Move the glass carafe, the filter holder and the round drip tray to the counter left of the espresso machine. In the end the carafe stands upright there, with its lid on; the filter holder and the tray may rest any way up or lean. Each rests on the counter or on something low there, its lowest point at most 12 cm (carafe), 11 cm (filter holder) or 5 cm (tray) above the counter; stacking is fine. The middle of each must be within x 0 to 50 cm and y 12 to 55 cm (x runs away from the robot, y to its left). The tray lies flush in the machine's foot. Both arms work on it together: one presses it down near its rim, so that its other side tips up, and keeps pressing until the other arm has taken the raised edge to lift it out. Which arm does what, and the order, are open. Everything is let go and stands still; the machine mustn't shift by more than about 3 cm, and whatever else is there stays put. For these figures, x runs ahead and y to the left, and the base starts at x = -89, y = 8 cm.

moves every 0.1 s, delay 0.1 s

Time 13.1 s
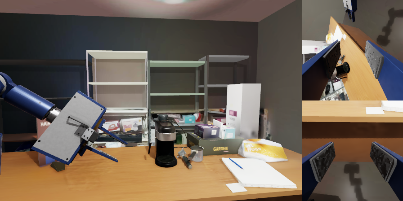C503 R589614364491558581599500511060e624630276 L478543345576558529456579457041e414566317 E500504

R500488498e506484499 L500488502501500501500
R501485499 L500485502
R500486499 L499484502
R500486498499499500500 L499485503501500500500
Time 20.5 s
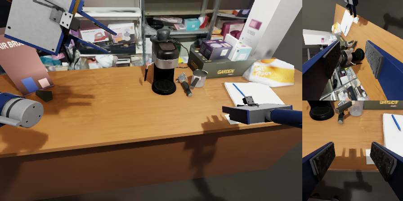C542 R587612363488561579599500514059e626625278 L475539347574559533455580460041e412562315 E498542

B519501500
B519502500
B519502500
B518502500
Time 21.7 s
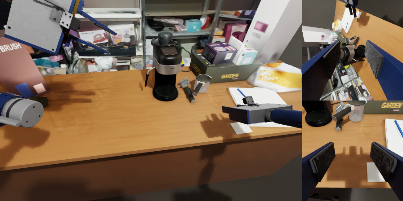C541 R585604361487561578599500516059e625617277 L473531344573559534455580459041e411555311 E498542

B519502500
B519501500
B519501500
B519501500
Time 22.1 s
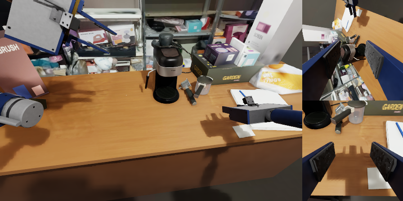C541 R584607360487561578599500516059e625619276 L473533343573559534455580459041e411557309 E498542

B519501500
B519502500
B519502500
B519502500
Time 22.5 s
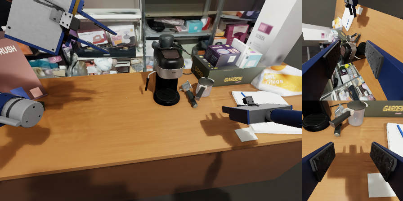C541 R582605360488561579599500515059e622618275 L471532343574559533455580459041e408556311 E498542

B519502500
B519501500
B519501500
B518501500
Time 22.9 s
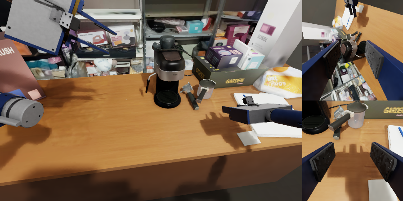C541 R584607362488561578599500515059e624620278 L473534345574559534455580459041e410558312 E498542

B518502500
B518502500
B519502500
B519501500
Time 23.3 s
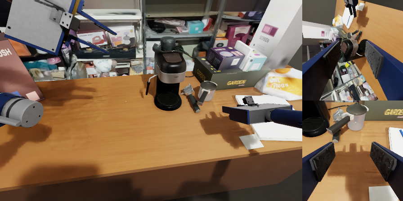C541 R582604362488561578599500515059e622617278 L470531345573559534455580459041e408555312 E498542

B519501500
B519501500
B519502500
B519502500
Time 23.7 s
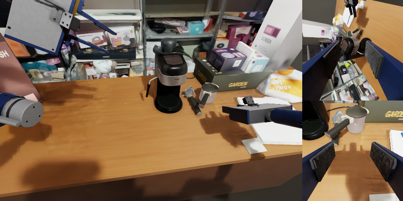C541 R581607366487561578599500516059e622620282 L470534349573559534455580459041e408558316 E498542

B519502500
B519501500
B514501500
B509501500
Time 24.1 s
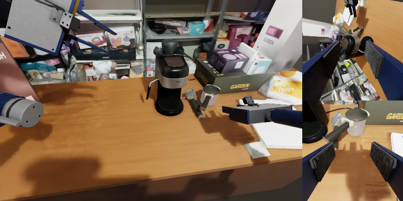C541 R587612359488561578599500515059e626625274 L475539343574559534455580459041e413563310 E498542

hold
hold
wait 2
R496499503500498500500e500499502
R485498512500493500500e499496506
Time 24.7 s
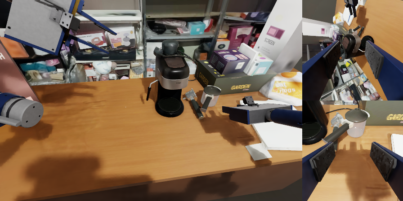C541 R582609363488561578599500515059e622622279 L471536347574559533455580460041e409560314 E498542

R471498523501486500500e498493512
R459499530501481499500e497490516
R450502534501479498500e497486520
R448506535502479497500e497485521
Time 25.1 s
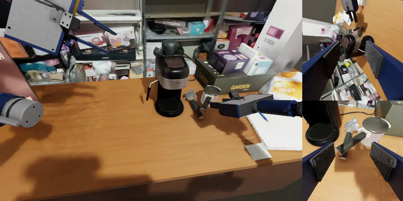C541 R565610375469560573591498541059e621618285 L471536347574559533455580460041e408560314 E498542

R449512535503479497500e497484520
R453516531503481495500e498483519
R461520527503484494500e498482518
R470520523503488494500e499484515
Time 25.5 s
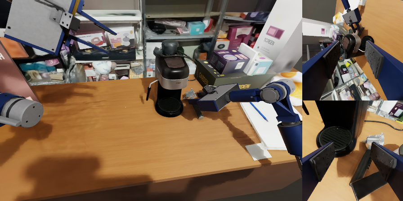C541 R545617388453560565575489565059e620611293 L471536347574559533455580459041e408560314 E498542

R481515517503492495500e499488511
R489509510502495497500e500492506
R496503504e500497502
hold
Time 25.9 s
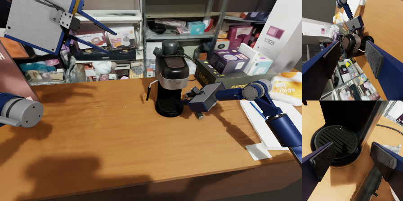C541 R540622393451561562569484570059e620607297 L471536347574559533455580459041e408560314 E498542

hold
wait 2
L502502503500501500500e500502500
L510510511500502498500e502512499
L519521521500503495500e505527498
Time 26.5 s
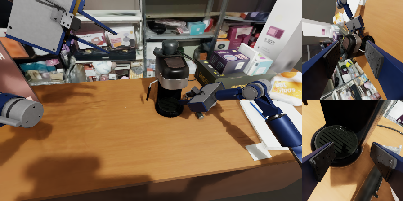C541 R540622393451561562569484570059e620607297 L472537348574558533455580461041e409562314 E498542

L527534531500504493500e508540495
L531547539501504491500e510550491
L532559543502502491500e512556485
L531571544503500493500e513558480
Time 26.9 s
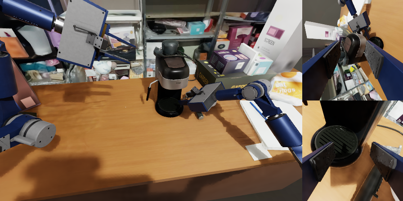C541 R540622393451561562569484570059e620607297 L483552363582549530462586465041e412579311 E498542

L530580542505499494500e513558474
L526589535506497495500e513557468
L522591526506496498500e513552464
L518589518506496500500e513544464
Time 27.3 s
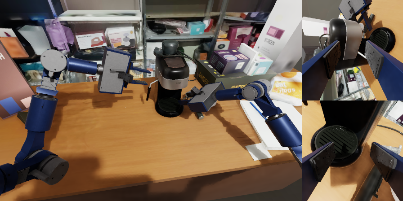C541 R540622393451561562569484570059e620607297 L495587380585539536469591473041e418603299 E498542

L515583509506497502500e512537465
L512572502506497502500e510530468
L508552498504498502500e507521475
L504531497502499502500e504511486
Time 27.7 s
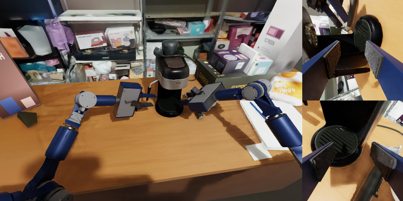C541 R540622393451561562569484570059e620607297 L501620384582538544468593480041e422617286 E498542

L502511499e501504494
hold
hold
hold
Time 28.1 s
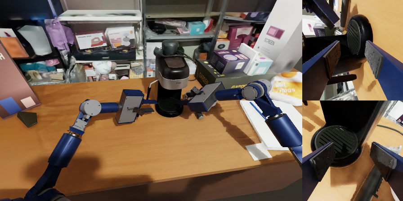C541 R540622393451561562569484570059e619607297 L502626383581538545467593481041e423620283 E498542

hold
R497502504500500500460 L501499503
R494504509500500500460 L502498505
R493505510500500500469 L503498506
R493506509500500500482 L504499505
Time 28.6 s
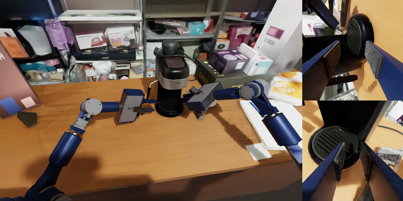C541 R538623395451561562569484570017e617608298 L503626384581538545467592481041e423619284 E498542

R493507508 L505501503
R494506506 L504501502
R494506506 L504501502
R494507508 L505501503
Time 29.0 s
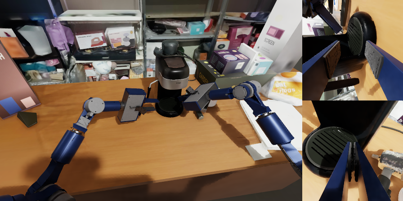C541 R535626399451561562569484570002e614608299 L505626386581538545467592481041e424618285 E498542

R495505505 L504500502
R496505504 L504501502
R495507506 L505503503
R497504504 L503501502
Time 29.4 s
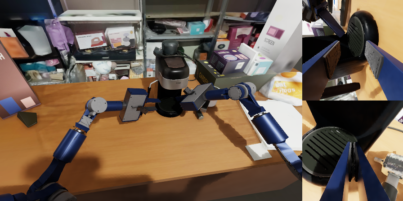C541 R533629401451561562569484570002e611608300 L506627387581538545467592481041e425617286 E498542

R498503502 L504501502
R498505502 L505502503
R498506502 L506501503
R499507501 L506501503
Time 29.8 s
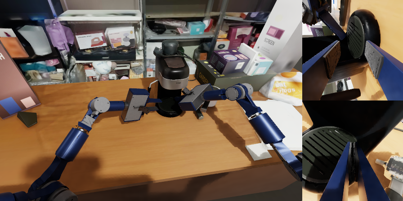C541 R532630403451561562569484570002e610609300 L508628388581538545467592481041e426616287 E498542

R500508500 L505500503
R500508499 L505499503
R500504500 L503499502
L503500502
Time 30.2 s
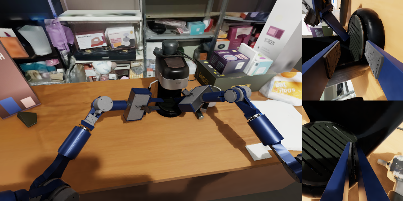C541 R532632403451560563569484570002e610610299 L510628389581538545467592481041e427614287 E498542

L505500502
L505499502
L504499502
L504499503
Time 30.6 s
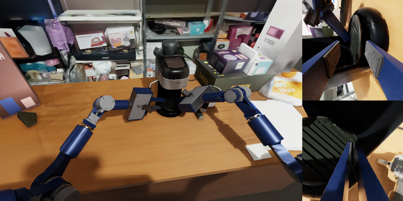C541 R532633403451560563569484570002e610610299 L512628390581538545467592481041e428613288 E498542

L504500503
L504500502
L504500502
L503500502
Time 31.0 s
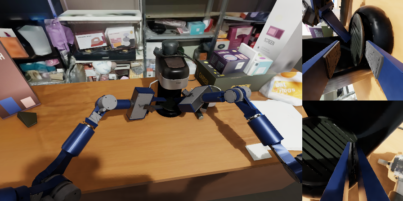C541 R532633403451560563569484570002e610610299 L513629391581538545467592481041e429612289 E498542

L503500502
L504500502
L504500502
L504500502
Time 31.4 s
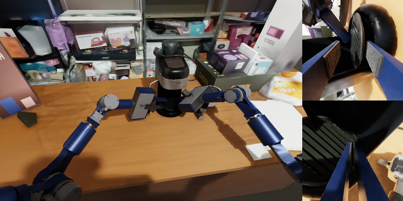C541 R532633403451560563569484570002e610610299 L515630392581538544467592481041e430611290 E498542

L503500502
hold
hold
hold
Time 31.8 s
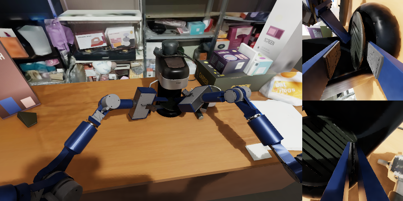C541 R532633403451560563569484570002e610610299 L516630392581538544467592481041e430610291 E498542

hold
L500499500500500500465
L500499500500500500465
L500499500500500500487
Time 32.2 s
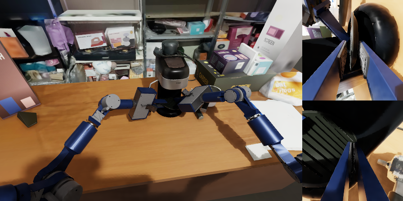C541 R532632403451560563569484570002e610610299 L516630392581539544466592482012e430610290 E498542

L500499500500499500494
L500500500500499500495
L500500500500500500495
R501495498 L501498500
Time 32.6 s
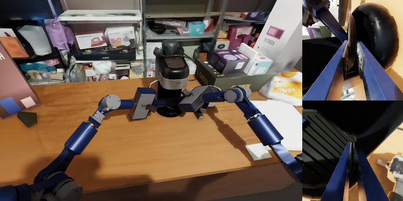C541 R532632403451560563569483570002e610610299 L516630392581539545466592481012e430610290 E498542

R502491496 L500497500
R502491497 L500497500
R503489498 L500494499
R503487497 L499492499
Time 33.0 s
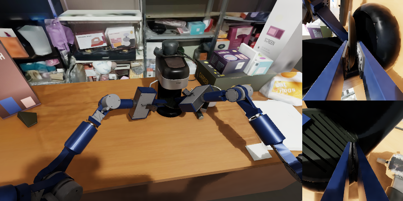C541 R533631401451561562569484570002e611609299 L516629392581539545466592481012e430610290 E498542

R504486497 L499490499
R505485496 L498491497
R506486495500502500500 L497491495
R505487495 L497492494
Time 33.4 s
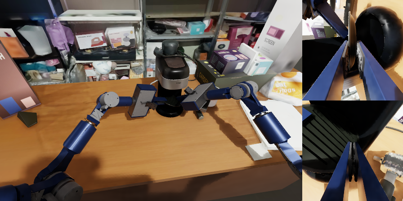C541 R535626399451562562569484570002e613608300 L515624391581538545467592481012e430610290 E498542

R504489497 L497493495
R502494499 L499498498
R501497501
R501498501
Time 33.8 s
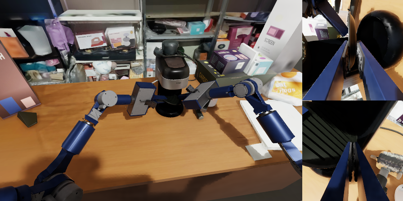C541 R536623398452562562570484570002e614607300 L515621390581538545467593482012e430611290 E498542

R500498501
R500497501
R500497501
hold
R504496497500504501540 L497499495
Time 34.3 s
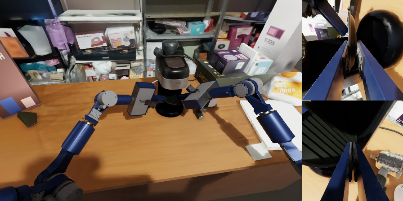C541 R536623398452562563570484570002e615607299 L515621390581538545467593482012e430612289 E498542

R508493494500506501540 L495498489500500499490
R509492493500506501535 L495498487
R509493493499506501518 L495499487501500499490
R510493493499507500505 L494499487
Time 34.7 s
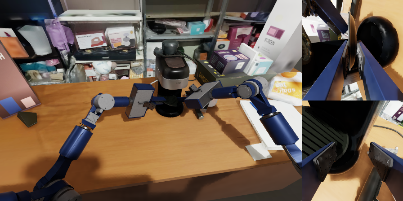C541 R539620396456561566576486563057e616608299 L513620386581536545468593482012e430615286 E498542

R511494493499509500500 L494500487500500499490
R511494493499509501500 L494500488
R511494494500509501500 L494500488500500499490
R511494495500509501500 L494500488501500498490
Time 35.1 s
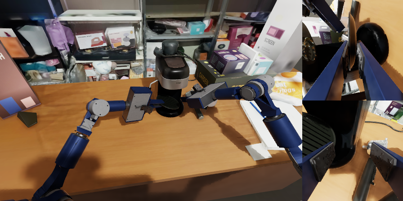C541 R544618393464562570584488553059e616608298 L511620380582535546469594483012e429619281 E498542

R511494495499509501500 L494500488
R511493494499509501500 L493500487
R511493495499509501500 L493500488500500499490
R511494496499509501500 L493500489501500498490
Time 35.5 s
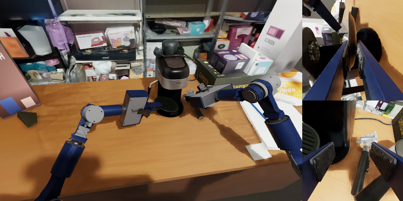C541 R550615390475563574591490539059e615609298 L507619375582533546471594484012e428624276 E498542

R511493495499509501500 L492499488
R511493495499509501500 L491499488501500498490
R511493496500508501500 L491499489
R510493496500508501500 L492497490501500498490
